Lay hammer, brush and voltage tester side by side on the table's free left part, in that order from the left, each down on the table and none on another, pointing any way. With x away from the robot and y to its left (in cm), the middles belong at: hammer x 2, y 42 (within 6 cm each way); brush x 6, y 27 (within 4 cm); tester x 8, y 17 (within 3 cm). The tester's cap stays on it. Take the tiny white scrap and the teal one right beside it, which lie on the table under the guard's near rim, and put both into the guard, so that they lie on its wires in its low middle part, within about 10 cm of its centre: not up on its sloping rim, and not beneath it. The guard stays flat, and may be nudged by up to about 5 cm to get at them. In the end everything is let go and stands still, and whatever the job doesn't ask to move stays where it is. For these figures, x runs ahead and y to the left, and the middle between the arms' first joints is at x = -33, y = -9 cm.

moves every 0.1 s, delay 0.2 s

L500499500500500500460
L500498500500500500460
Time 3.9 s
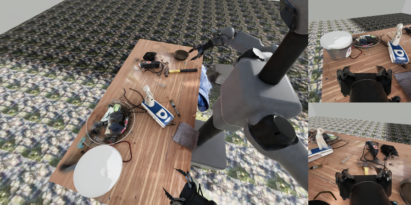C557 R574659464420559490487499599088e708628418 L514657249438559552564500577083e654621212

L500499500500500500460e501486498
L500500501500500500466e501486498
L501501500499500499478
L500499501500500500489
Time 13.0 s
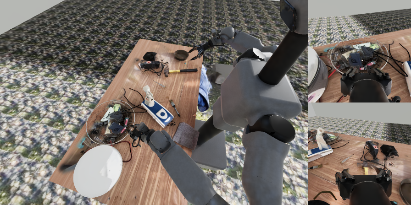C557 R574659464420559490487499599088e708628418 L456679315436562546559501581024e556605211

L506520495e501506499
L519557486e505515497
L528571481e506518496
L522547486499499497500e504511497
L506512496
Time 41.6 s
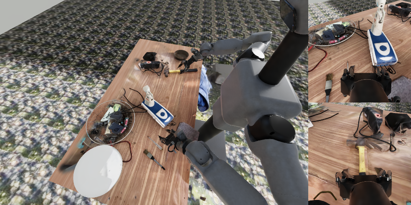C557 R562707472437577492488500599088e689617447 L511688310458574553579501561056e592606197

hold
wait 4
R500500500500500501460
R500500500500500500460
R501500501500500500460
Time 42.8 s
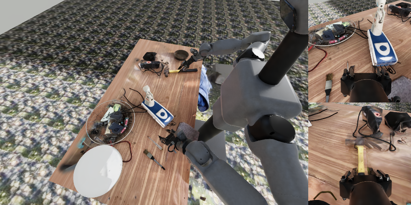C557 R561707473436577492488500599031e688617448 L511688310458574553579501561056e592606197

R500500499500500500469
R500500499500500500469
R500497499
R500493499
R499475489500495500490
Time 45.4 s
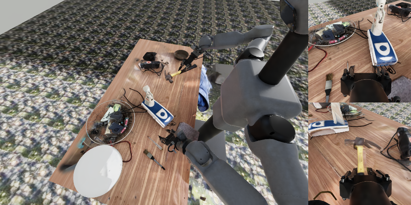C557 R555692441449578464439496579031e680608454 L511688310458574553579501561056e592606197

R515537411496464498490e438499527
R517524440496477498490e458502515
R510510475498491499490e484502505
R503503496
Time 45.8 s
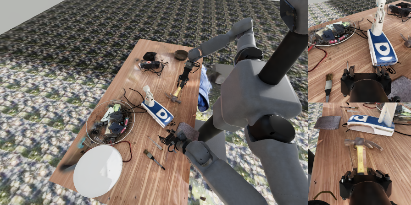C557 R557706406474577441409500541031e659605466 L511688310458574553579501561056e592606197

hold
hold
hold
R500500500500500500525
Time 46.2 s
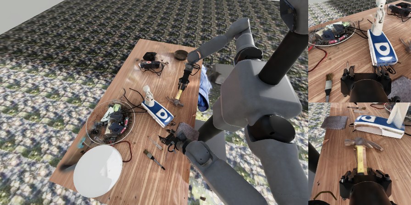C557 R558707405475577441408500540031e656605466 L511688310458574553579501561056e592606197

R500499500500500500525
R502488502500500500522
R503479505501500499508
R507468516
R511462526
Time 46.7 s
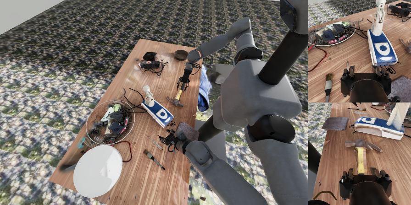C557 R559700406475577441408500539055e661605464 L511688310458574553579501561056e592606197

R514463536e537508484
R514465539e532511485
R514467541
R514467542
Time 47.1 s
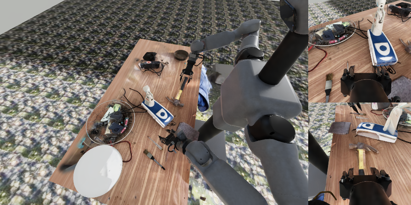C557 R565686417476577440408501538055e671606460 L511688310458574553579501561056e592606197

R512472536
R509478529
R505489516
R501497507e500495500
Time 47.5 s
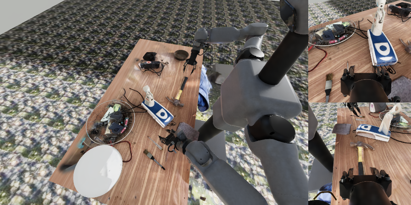C557 R570675430475577441408500538055e678608456 L511688310458574553579501561056e592606197

Re499495501
R501502501
hold
hold
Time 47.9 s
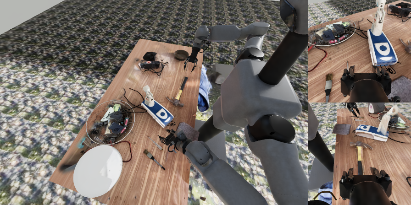C557 R570673432474577441408499539055e679608456 L511688310458574553579501561056e592606197

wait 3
L500500502500501500500e497500501
L499500510500504500500e487500502
L498501521499508500500e472499505
L498501532499512500500e459499509
L501502542499516500500e449498515
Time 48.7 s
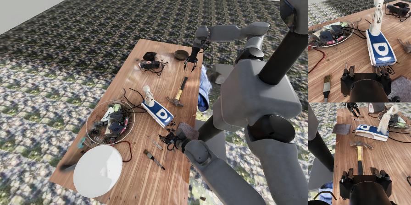C557 R570674432475577441408500539055e679608456 L511688314461574555582501557056e585606199

L502503550499518500500e441497521
L505502557499520500500e436496529
L510501564499522501500e434496537
L517501568499524501500e434496545
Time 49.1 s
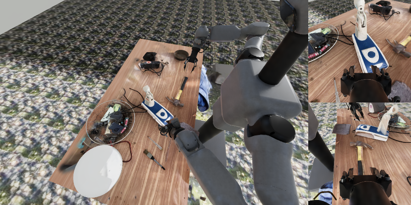C557 R570674432475577441408500539055e679608456 L513689335477575562594501534056e564605208

L523500570499524500500e437495553
L528499570499524500500e442495559
L534499568499524501500e449495563
L538499564500522501500e457496565
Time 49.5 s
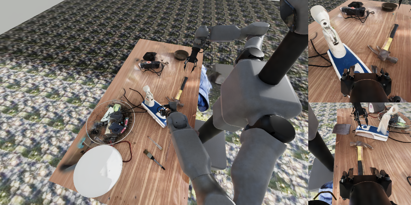C557 R570674432475577441408500539055e679608456 L524690363500576565600500500056e539603228

L542498558500521500500e465496564
L543499551499519500500e473497561
L539498543499517501500e480497555
L534499534499514501500e487498546
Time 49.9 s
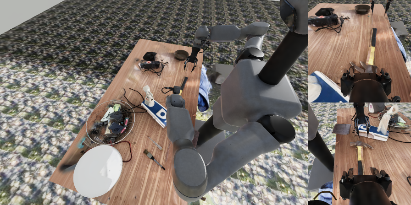C557 R570674432475577441408500539055e679608456 L543690387519576562596500470056e524602252

L524499524499509500500e492498534
L514500514500505500500e496499520
L504500505e499499507
hold
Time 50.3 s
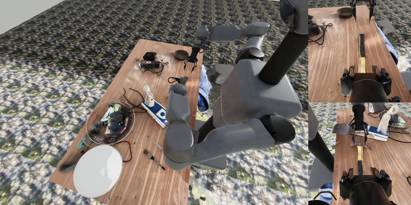C557 R570674432475577441408500539055e679608456 L554690398528577558590500457056e519601267

hold
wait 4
L503518513e497513517
L511552537500498500500e494540546
L519563542e496549553
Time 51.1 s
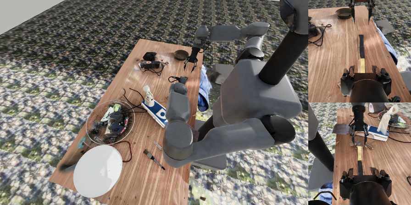C557 R570674432475577441408500539055e679608456 L554691400527577558590501456056e519605272

L516538522e500530530
L503510507
L498500501
L500499501
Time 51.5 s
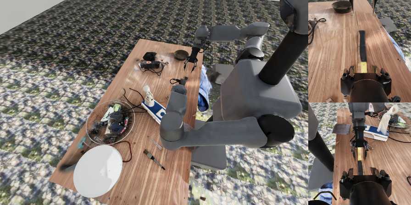C557 R570674432475577441408500539055e679608456 L559707410527577558591500458056e518615283

hold
L500499501500499500460
L500500500500499500460
L501500499500500500460
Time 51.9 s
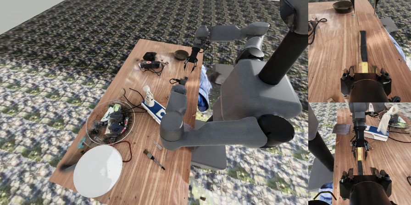C557 R570674432475577441408500539055e679608456 L559707411526577558591501458046e518615283

L500500499500500500470
L500500500500500500470
L500500500500500500470
L500497500
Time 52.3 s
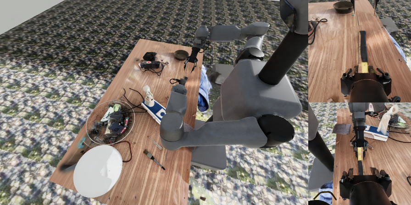C557 R570674432475577441408500539055e679608456 L559707411526577558591500458032e518612282

L500493500
L495474489500499500490e499467491
L489456480501498500490e500452478
L480452470502497502490
L479459462501496501490
L481464458501496500490
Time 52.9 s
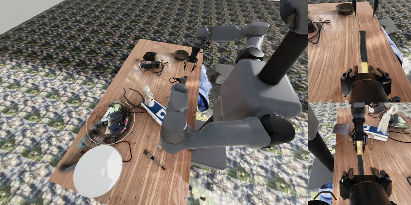C557 R570674432475577441408500539055e679608456 L554695402524577558592500461032e519602274

L481463459501496500490e519460452
L479464458501496501490e524458453
L478463459501496501490
L478464458501496501490
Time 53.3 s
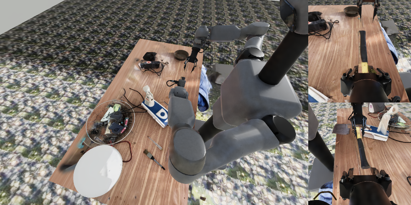C557 R570674432475577441408500539055e679608456 L547682384521578559594499467032e525590253

L478464459501496501490
L477464459502495501490e539479454
L476464459502495501490e542481457
L476463458501495501490
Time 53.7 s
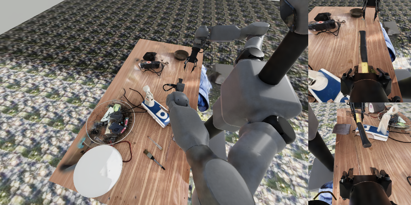C557 R570674432475577441408500539055e679608456 L538670366518578560596499473032e539582234

L476464458501495502490
L476464459501495502490
L475463459501495501490e539503470
L476466464502496501490e533501478
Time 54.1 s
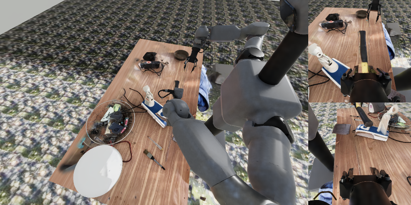C557 R570674432475577441408500539055e679608456 L530657348514578561598499478032e554579218

L478471469502496502490
L487483484501497501490
L494491496
L499496501
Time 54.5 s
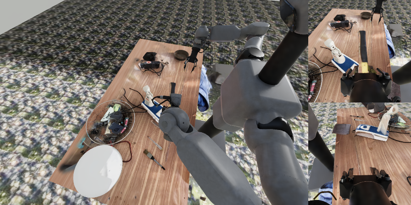C557 R570674432475577441408500539055e679608456 L523647335511577562599500483032e565581211

L499496502
L499496502
L499496502
L499497501
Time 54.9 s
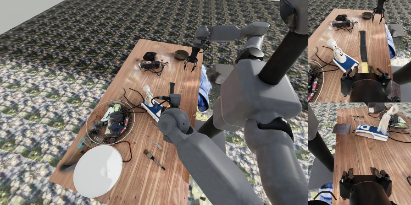C557 R570674432475577441408500539055e679608456 L523647335511578562599499483032e565581210

L499497501
hold
hold
hold
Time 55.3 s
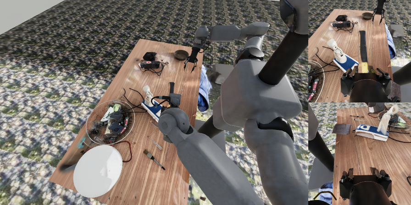C557 R570674432475577441408500539055e679608456 L522646335511577563599500484032e565581210

hold
L496502499502499500490e502505497
L484508494505494499490e506518491
L467519484508486498490e513535484
L452532469510478498490e524547478
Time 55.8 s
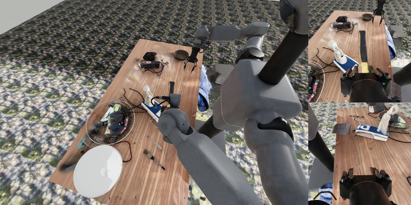C557 R570674432475577441408500539055e679608456 L520647335509575565599500486032e568586208

L445546450511472497490e539553476
L446561426508467495490e553552477
L455575400504462495490e567544481
L472583377499460495490e577531487
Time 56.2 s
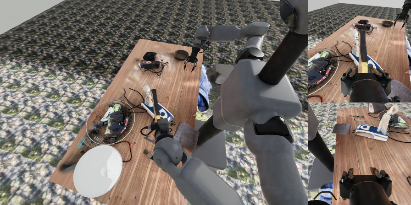C557 R570674432475577441408500539055e679608456 L498663316485565574597496523032e582602201

L496585363495462494490e580516494
L517576362491465494490e575502501
L530560372489470495490e565492505
L534541399490478496490e549488507
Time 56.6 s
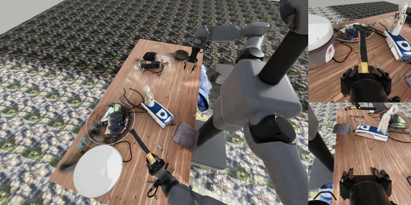C557 R570674432475577441408500539055e679608456 L492696261453571553571495570032e609611197

L525522438493488497490e529491505
L512507477497496499490e512496503
L503501497
L502501501
